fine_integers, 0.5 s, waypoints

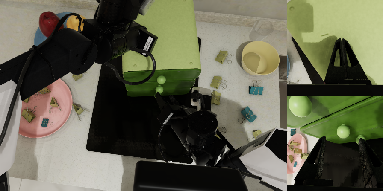R 350 -3 131, 76 48 -44, 11 -76 -64, 45. L 483 67 245, 63 -34 -70, -48 -88 0, 0. Camera 170 40 760, 28 2 -96, 9 -100 0
35035,-277,13064,-22009,2574,-10803,4478,48312,6682,24506,26450,-6703,11166,0

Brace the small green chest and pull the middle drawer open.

37546,1161,11318,-22024,2650,-10766,0,48283,6696,21852,26442,-6780,11138,0
